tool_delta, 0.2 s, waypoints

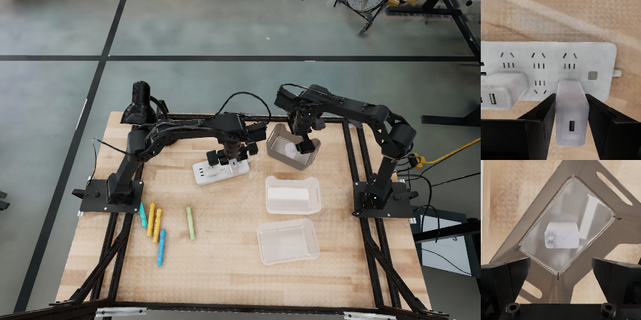R 218 813 464, 4 100 -2, -19 3 98, 70. L -23 840 390, -1 100 2, 96 0 29, 28. Camera 923, 1 90 43, 100 -1 0

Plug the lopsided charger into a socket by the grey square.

R500500500500500500501 L501500505499500500472
